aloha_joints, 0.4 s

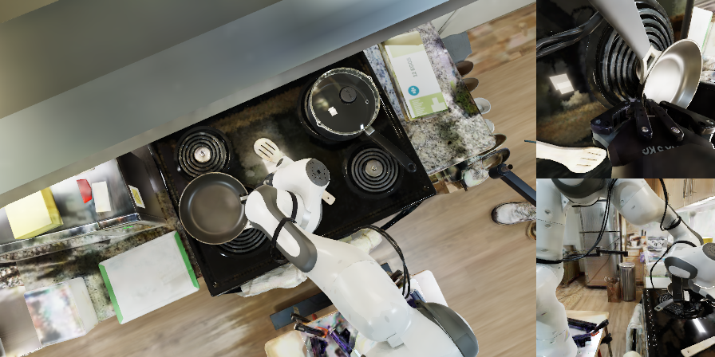R joints 15 16 -3 -124 54 141 -21, 576 194 92, 11 52 -85, 12 84 53, 5. Camera 452 177 1271, 13 -6 -99, -41 -91 0
[0.253, 0.276, -0.058, -2.156, 0.940, 2.459, -0.375, 0.06]

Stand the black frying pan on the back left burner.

[0.258, 0.212, -0.070, -2.165, 0.885, 2.422, -0.313, 0.01]
